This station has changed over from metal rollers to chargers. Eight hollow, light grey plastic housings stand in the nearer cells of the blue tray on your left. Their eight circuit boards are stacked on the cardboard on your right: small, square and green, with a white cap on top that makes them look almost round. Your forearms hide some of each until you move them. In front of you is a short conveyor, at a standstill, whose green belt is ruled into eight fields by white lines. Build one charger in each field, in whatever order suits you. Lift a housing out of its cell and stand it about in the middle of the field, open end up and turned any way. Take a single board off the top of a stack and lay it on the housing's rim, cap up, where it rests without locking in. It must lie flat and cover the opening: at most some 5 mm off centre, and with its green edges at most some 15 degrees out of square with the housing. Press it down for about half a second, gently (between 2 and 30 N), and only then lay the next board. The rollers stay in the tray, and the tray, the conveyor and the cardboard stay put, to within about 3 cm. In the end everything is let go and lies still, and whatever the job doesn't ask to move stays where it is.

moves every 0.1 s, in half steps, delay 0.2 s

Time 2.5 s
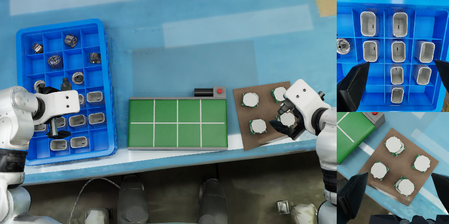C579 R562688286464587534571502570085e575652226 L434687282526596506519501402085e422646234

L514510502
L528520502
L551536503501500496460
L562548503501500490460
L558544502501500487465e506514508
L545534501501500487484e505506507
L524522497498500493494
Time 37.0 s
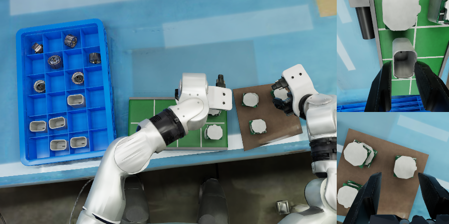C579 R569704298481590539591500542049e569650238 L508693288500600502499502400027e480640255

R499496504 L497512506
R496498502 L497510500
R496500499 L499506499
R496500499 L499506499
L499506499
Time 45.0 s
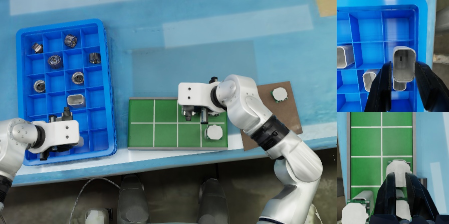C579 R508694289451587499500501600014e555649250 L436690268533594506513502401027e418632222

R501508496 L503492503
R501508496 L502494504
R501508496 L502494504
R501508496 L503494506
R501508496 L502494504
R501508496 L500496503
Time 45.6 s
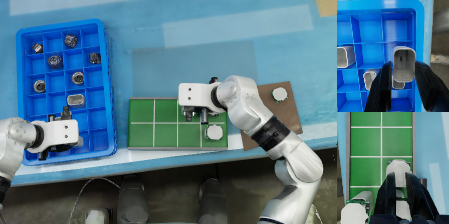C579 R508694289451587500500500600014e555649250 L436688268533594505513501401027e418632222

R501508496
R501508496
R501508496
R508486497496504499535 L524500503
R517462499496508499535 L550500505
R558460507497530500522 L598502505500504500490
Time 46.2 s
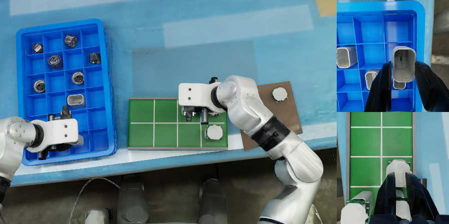C579 R508694289451587500500500600020e556649250 L437688268534594506513502401027e419632222

R590466517499548501505 L630504505499508499490
R620482523500564503500 L650504504497508500490
R626492525500568503500 L652504506499506501490
R630510527500572503500 L649504506499504504490
R629522528502572504500 L646504506499504504490
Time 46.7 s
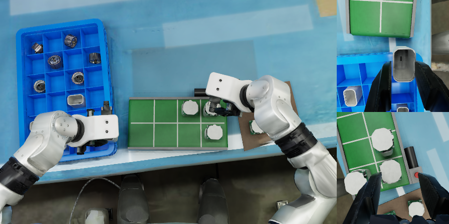C579 R527689292455588513530501595049e563646244 L462687270536593505508502400027e423635232

R630540529500574503500 L645504508499504504490
R632546531503576503500 L644502512e624532584
R623556528501574501500 L624516516502500504490e617534558
R617564526501572501500 L608530518
R584558520501556501500 L563544523509498502490
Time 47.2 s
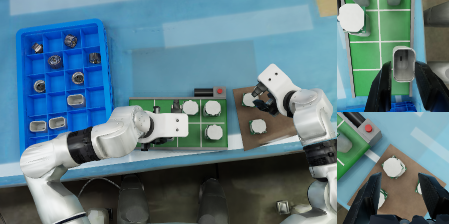C579 R555697297468588535576501566049e569649237 L496688270535594500501499400027e443642253

R563552514501544501500 L533552520509498502490
R533530506501524501500 L508542515507500501490
R517514502501512501500 L507526507504504501490
R508502500 L503510506506504500490
R504500498 L504504501
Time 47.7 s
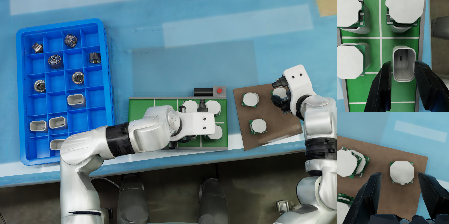C579 R569708300481588544593501537049e567655239 L507697273534594501503499400027e455649257

R503500497 L506500500
L506500500
L506500500
L506500500
L504500501
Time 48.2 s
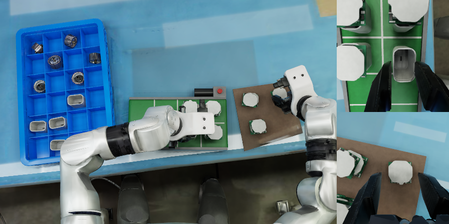C579 R570708300481588545593502536049e567655238 L507698273534594501503500400027e455649257

hold
hold
hold
hold
R501514501500496500500 L500500500500500500514
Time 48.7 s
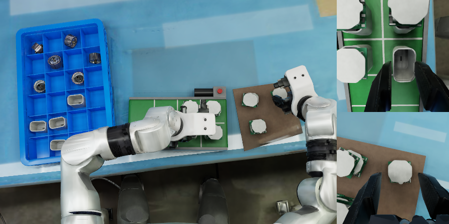C579 R570708300481588545593502536049e567655238 L508698273534594502502502400027e456649257

R502530504500492500500 L501498499499500501512
R503532506500490497500 L499484499500500500508
R504526504500490497500 L496472502
R504510504501494496500 L482460505499498501500
R503502503 L472454507499498501500
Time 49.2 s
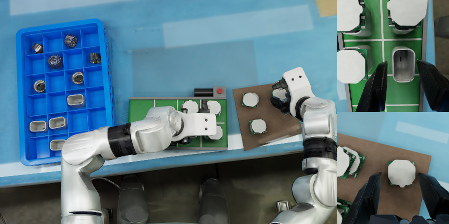C579 R570712300479587544592503539049e565656239 L508697273534594503501502400037e455649257

R500496503500498497477 L444466514500496506500
R501496501500498497477 L426480519500496506500
R501498501500498497487 L409492523502496507500
R501498501500498497493 L404498528505498510500
R501476501499496499493 L399500530505498510500
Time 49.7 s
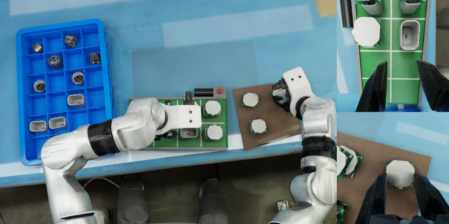C579 R570713301479587544591502540034e565656240 L497690277531595504505503400037e448642256

R501454501500492500493 L399500530503498511500
R499416499500474500490 L398498532505498510500
R493392496500456500490 L397500533503496511500
R471398484500448497490 L394500536506496511500
R448420468497446497490 L394502533503494511500
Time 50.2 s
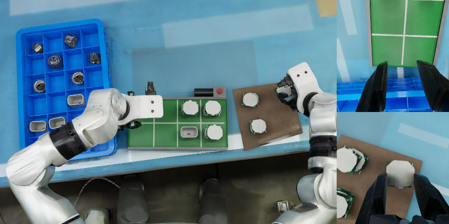C579 R570702301475587542588502548034e567652239 L475690283523597508507506400037e436638249

R411450449497444497490 L391504533503494511500
R385466442499440499490 L391504533503494511500
R370476435499436501490 L390512535503494511500
R364478435500436503490 L390518535503494511500
R368488434502438504490 L401524529503494511500
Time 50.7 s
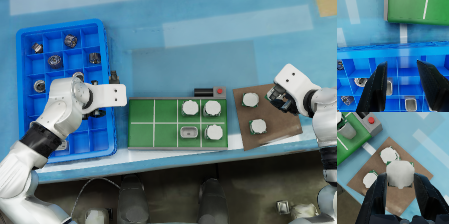C579 R553688292461588526557501582034e572644235 L451691291515598511509510401037e430637245

R371496434502438504490 L413526524503494508500
R377508439502440504490 L436522517502494507500
R383516439500442503490 L450516514502494504500
R410516453500456500490 L468508506
R436512466501468499490e481524524 L480504501
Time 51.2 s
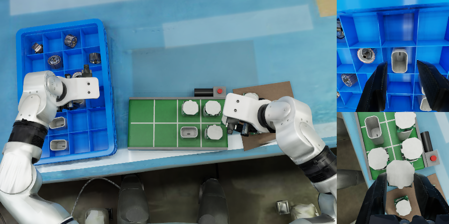C579 R528688279452587507518502598034e571644235 L436695296509599513511513401037e430640245

R470506486503484500490e489518512 L489502498
R486500498503494500490 L491502498
R497494506 L491502498
R497496506 L491502498
R496494504 L493502496
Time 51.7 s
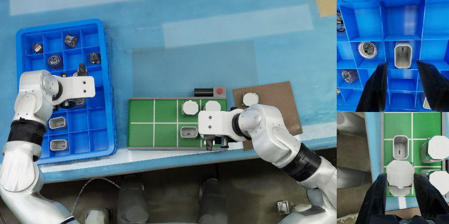C579 R518690273452588497500503600034e569647239 L434696297508599514511513401037e431641246

R496494504 L496502499
R496496504
R499498504
hold
hold
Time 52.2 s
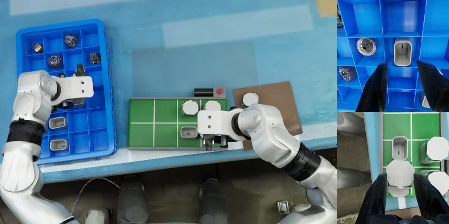C579 R518690273452588498500502600034e568647239 L433696296508599514513513402037e431641246

hold
hold
R489500501 L500508500
R480502501 L500518500
R465506500 L500528500
R456510498 L500530503
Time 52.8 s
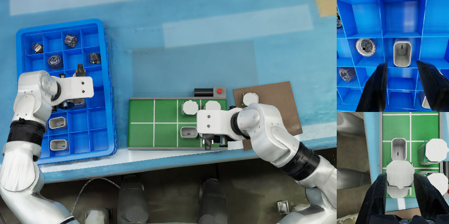C579 R517690273451587498500502600034e568648240 L433697296508599513512512402037e431642246

R457520496 L500530503
R466526496 L500526503
R481530497 L499518501
R491530498 L499512501
R500522497 L499506501
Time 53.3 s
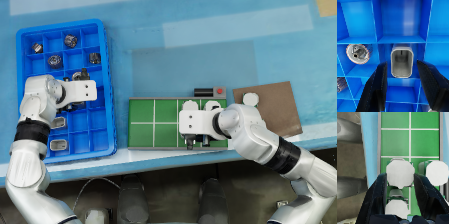C579 R508692274451587499499501600034e563650244 L433704296508599513512512401037e432645247

R500514497
R503508497
R501506496
R501506496
R503506497
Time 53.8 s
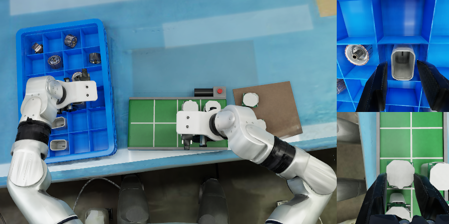C579 R507695274451587499500501600034e562652245 L433705296508599514512513402037e433646247

R501504499
R501502499
hold
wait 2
R500502500500500500514 L500500500500500500480
R500504500500500500513 L500502500500500500480
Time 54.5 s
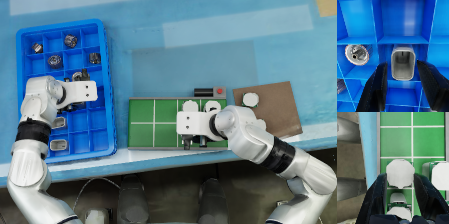C579 R507695273452588498500502600034e562652245 L433705296508599514512513402037e433646247

R500492500500500500510 L501500501501500501489
R500480500 L500500503501500501491
R500476500 L499490501500500500491
R499478501 L499478501500500500491
R497488500500500503467 L501456501
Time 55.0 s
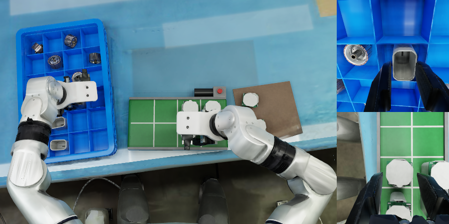C579 R507694274452588499500501600046e562652245 L433705296508599514513513402027e432646246

R496494502500500503467 L500438503
R496502502500500503480 L500428503
R497510500 L501426501
R499512499 L501442501
R501514496 L499458501
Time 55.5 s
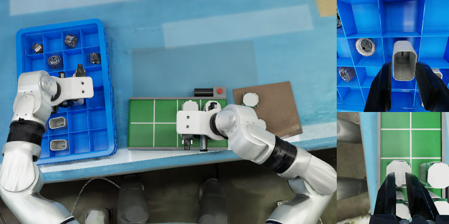C579 R507693274452587499500501600014e562651245 L433695296508599513512512401027e431641246

R501508499 L500476503
R503508497 L499484504
R503508497 L499490504
R503508497 L497490506
R503508497 L499490504
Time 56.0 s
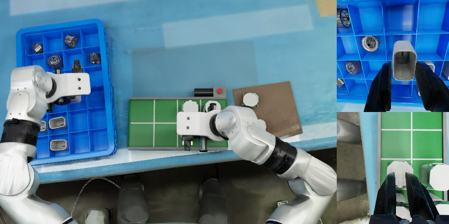C579 R507694273450587499499501600014e562652244 L433689296508599512512511401027e430638245

R503508497 L499490504
R503506497 L499494504
R503506497 L500496503
R503508497
R503508497
R503508497
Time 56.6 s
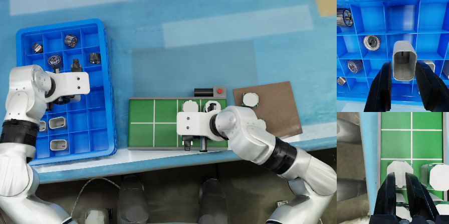C579 R507694273450587499499501600014e562652244 L433688296508599513512512402027e430638245

R503508497
R510486498497502497535 L527500497
R515466498497500497535 L551500495500502500490
R550460502497496494523 L601500487500506500490
R575464506500492494505 L635502482500508500490
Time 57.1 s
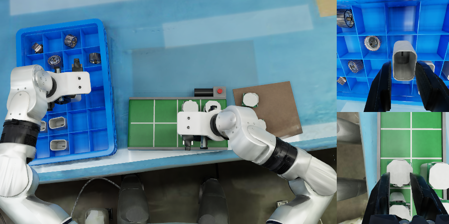C579 R508693274451587499500501600035e563651244 L435688296507599514512513402027e431637245

R612480513500486492500 L663504476499510499490
R630492518501482487500 L667506474497510500490
R640520519501480487500 L663504476499508499490
R640540519502480486500 L660502476499506499490
R624566516504482487500 L639516478499504499490
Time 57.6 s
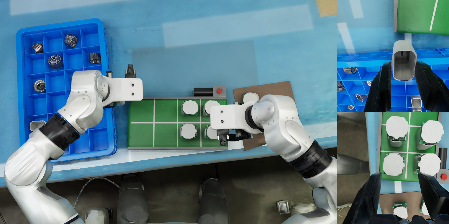C579 R529688276457590495493502600049e570645237 L466688293508599514504513401027e438636251

R611580515504482487500 L622532482499504499490
R580574511502486489500 L573548491
R557560509502490491500 L538558497
R533532503501496496500 L508544500
R517516499 L504526501
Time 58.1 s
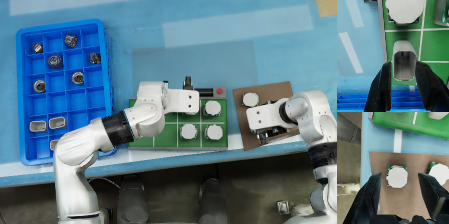C579 R551702279466594491480502598049e570649236 L492694289509599513499513401027e456640258

R507502498e500488503 L503510503
R504502498e500488503 L506506500
L507504498
L504504498
L504502498
